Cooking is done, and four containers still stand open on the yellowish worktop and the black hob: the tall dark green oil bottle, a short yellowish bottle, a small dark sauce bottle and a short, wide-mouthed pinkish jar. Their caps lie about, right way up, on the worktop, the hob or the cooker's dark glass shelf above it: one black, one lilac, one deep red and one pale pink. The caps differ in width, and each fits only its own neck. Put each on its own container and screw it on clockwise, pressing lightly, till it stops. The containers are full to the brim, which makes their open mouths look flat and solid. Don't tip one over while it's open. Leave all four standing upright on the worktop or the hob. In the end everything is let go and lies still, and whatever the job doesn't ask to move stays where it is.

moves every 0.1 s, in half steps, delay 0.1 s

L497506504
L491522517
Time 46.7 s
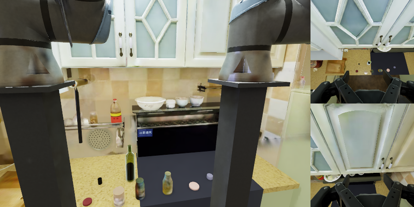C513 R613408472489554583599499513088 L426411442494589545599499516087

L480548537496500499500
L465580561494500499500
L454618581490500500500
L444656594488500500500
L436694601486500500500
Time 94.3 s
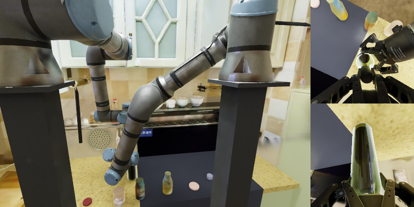C513 R455664498524558578404501529069 L454643495501600501419501442030

L500500500500526500490
L500500500500532500490
L500500500500536500490
L500500498500538500490
L500500498500538500490
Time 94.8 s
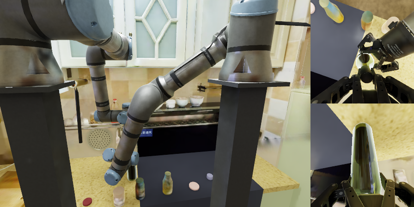C513 R455664498524558578404501529069 L454643496501600501412501452029

L500500498500538500490
L500500498500538502490
L500500500500500500490
L500500500500500500490
L500500500500494500490
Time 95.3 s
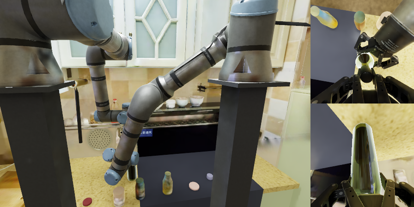C513 R455664497524558578404501529069 L454643496501600501406501467030

L500498500
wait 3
L500496500
L500494500
L500494500
L500494500
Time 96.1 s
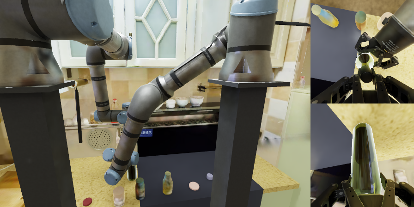C513 R455664497524558578404501529069 L454642496501600501406501465030

L500494500
L500496500
L500496500
L500496500
L500494498
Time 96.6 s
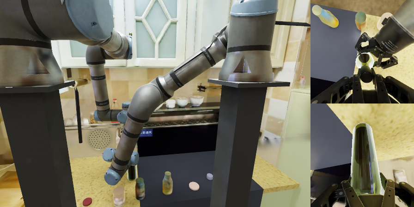C513 R455664497524558578404501529069 L454642496501600501406501465030

L500494498
L502494498
L502496500
hold
hold
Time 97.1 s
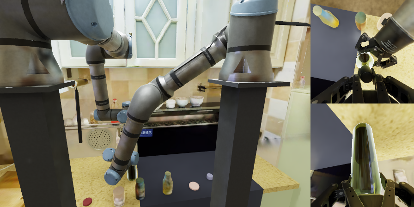C513 R455664497524558578404501529069 L454641496501600501406501465030

hold
L502502498
L500504498
L500504498
L502506498
L502508498
L500508498
L501510496
L501510496
L501512496
L501512496
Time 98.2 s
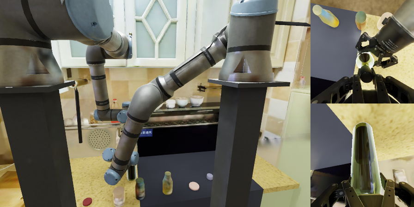C513 R455664498524558578404501529068 L454641496501600501406501465030

L501512496
L501512496
L501510496
L501510496
L501510496
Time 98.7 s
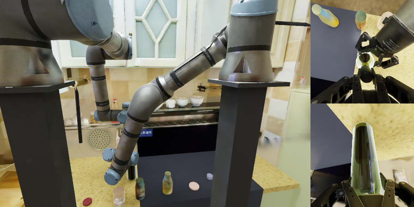C513 R455664498524558578404501529068 L454642496501600501406501465030

L501508496
L501508496
L501506496
L500500500
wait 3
L500500500500488500490
L498502498500478500490
L498504498500466502490
L499504496498460502490
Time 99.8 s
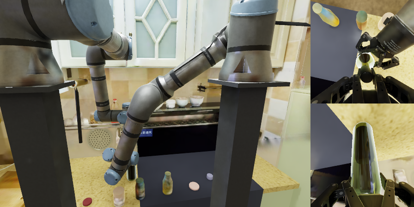C513 R455664497524558578404501529068 L455643496501600501408501461030

L499504496498456502490
L499504494498454502490
L499504494498452502490
L499504496498452500490
L499504496500464500490
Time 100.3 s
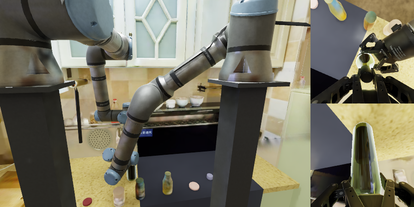C513 R455664497524558578404501529068 L454643496500600500420500440030

L499504496500476500490
L498504498500486500490
L498504498500492500490
L498504498
L498504498
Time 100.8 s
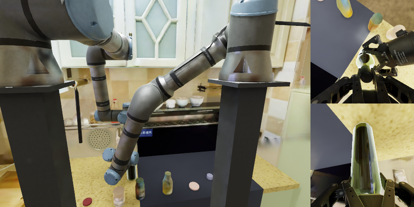C513 R455664497524558578404501529068 L454643496500600500427500432030

L498504498
L499504496
L499504496
L499504496
L500500500
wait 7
L500500500500488500490
L500500500500478500490
L500500500500466500490
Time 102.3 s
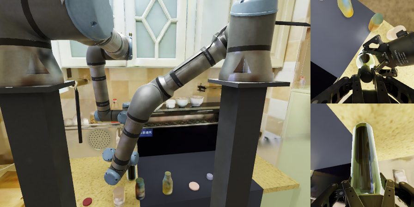C513 R455664497524558578404501529068 L454643496500600500429500430030

L500500500500460500490
L500498498500456500490
L500498498500454500490
L498498498500454500490
L498496498500452500490
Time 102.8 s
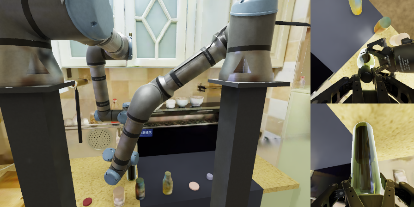C513 R455664497524558578404501529068 L454643496500600500444500417030

L498496498500456500490
L498496498500458500490
L500496500500460500490
L500498500500462500490
L500498500500472500490
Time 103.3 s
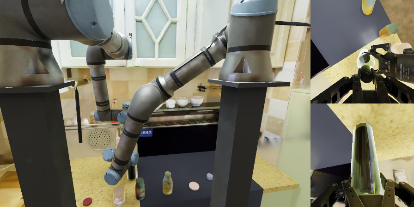C513 R455664498524558578404501529068 L454642496500600500465500406030

L500498500500482500490
L500498500500490500490
hold
hold
hold
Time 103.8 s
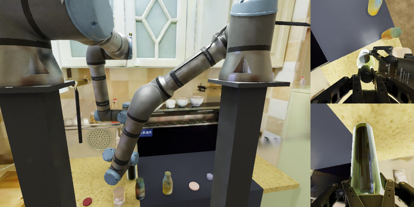C513 R455664498524558578404501529068 L454642496500600500474500403030

hold
hold
L500500500
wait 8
L500504500
L500506500
L500506500
L500500500
L500500500
L500498498
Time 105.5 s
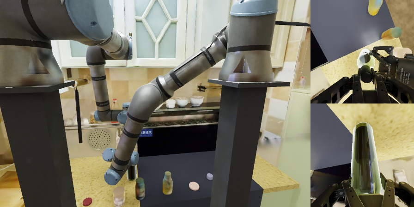C513 R455664497524558578404501529068 L454643496500600501474501403030

L503498496
L503496496
L505494497
L503494496
L504496499
L502496498
L502498498
L502498498
L502498498500500500514
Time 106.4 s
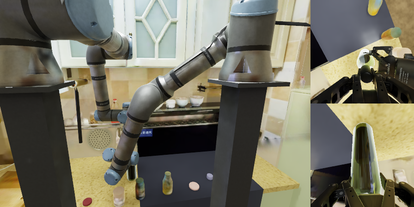C513 R455664497524558578404501529068 L454642495500600501474501403030

L502498498500500500510
L502498498500500500510
L502498498500500500510
L502498498500500500510
hold
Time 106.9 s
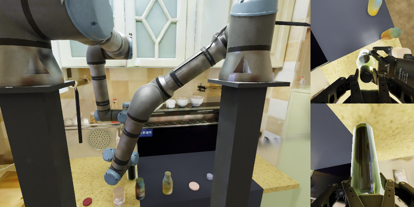C513 R455664497524558578404501529068 L455642495500600500474500403039

hold
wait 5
L502500500500500500491
L502500500500500500491
L502500500500500500487
L502500500500500500487
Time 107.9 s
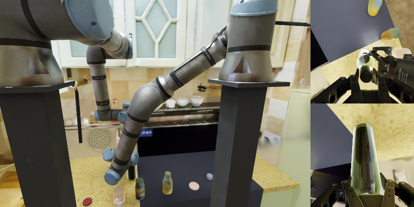C513 R455664497524558578404501529068 L455642495500600501474501403037

L502500502500500500491
hold
L500500502500478500500
L500500502500454500500
L500500500500432500500
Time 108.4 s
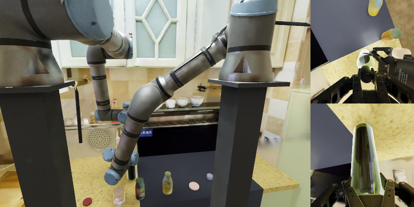C513 R455664497524558578404501529068 L455642495500600501477501403029

L500500500500418498490
L500500500500434498490
L500500500500454500490
L500500500500474500514
L500502500500486500510
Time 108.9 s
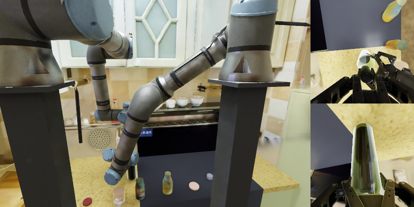C513 R455664497524558578404501529068 L455642495500600501510501400029

L500502500500494500510
L500502500500498500510
L500502500500498500509
hold
hold
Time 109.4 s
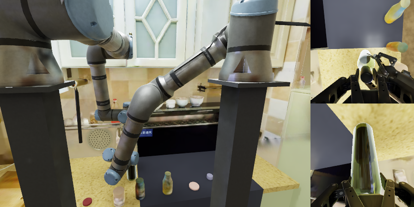C513 R455664497524558578404501529068 L455641496500600501514501401039

hold
hold
L498502498
L498502498
L499502496
L499502496
L499502496
L499502496
L500502498
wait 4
L500502500500502500491
L500502500500502500491
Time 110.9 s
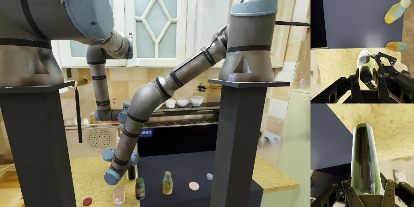C513 R455664497524558578404501529068 L455642495500600501515501401039

L500502500500500500487
L500500500500500500487
L500500500500500500492
hold
L500500500498480500500
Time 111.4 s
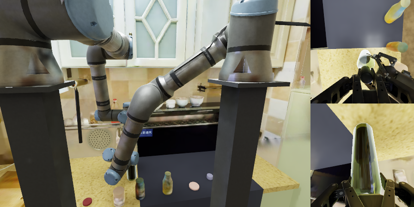C513 R455664497524558578404501529068 L455642495500600501514501401029

L500500500498458500500
L500500500498440500500
L500500500500426500500
L500500500500440500500
L500500500500458500500
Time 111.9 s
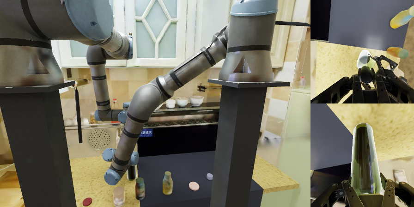C513 R455664497524558578404501529068 L455642495500600500538500408029

L500500500500476500510
L500502498500488500511
L500502498500494500510
L500502498500496500510
L500500500500498500507
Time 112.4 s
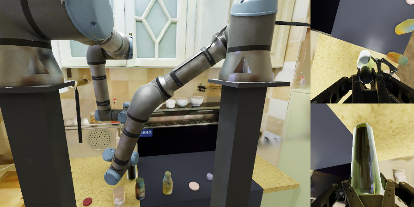C513 R455664498524558578404501529068 L455642495500600500548500412036

hold
hold
hold
L500498502500500500491
L500498502500500500491
L500498502500500500487
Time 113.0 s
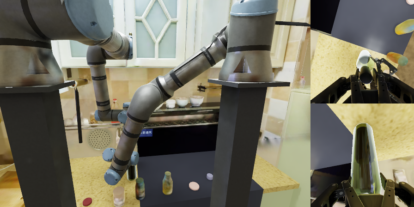C513 R455664498524558578404501529068 L455642495500600500548500412039

L500498502500500500487
L500498502500500500491
hold
L502498500500530500500
L502498502500558500500
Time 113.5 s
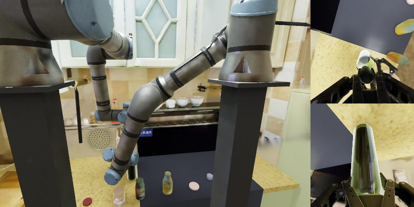C513 R455664497524558578404501529068 L455642495500600500548500412029

L502498502500586500490
L502498502500604500490
L502498502500614500490
L502498502502618500490
L500498502502620500490
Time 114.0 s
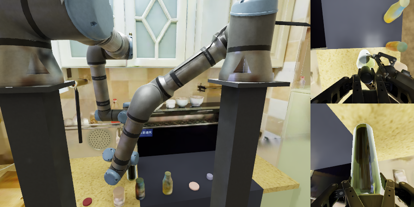C513 R455664497524558578404501529068 L455642495500600500507500400029

L502498502502620500490
L500498502502592500490
L500498502500564500490
L500500502500536500514
L500500502500518500510
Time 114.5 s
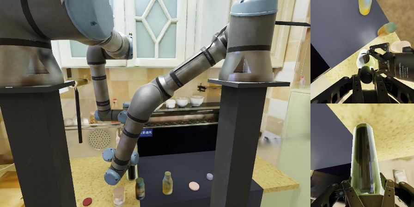C513 R455664497524558578404501529068 L455642495500600500456500410029

L500500502500508500510
L500500502500504500510
L500500502500502500509
hold
hold
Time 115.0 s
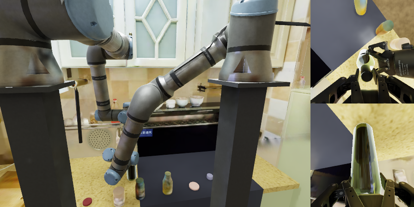C513 R455664497524558578404501529068 L455642495500600500450500413039

hold
L500502500
L500504500
L500504500
L500506498
L501510496
L499510496
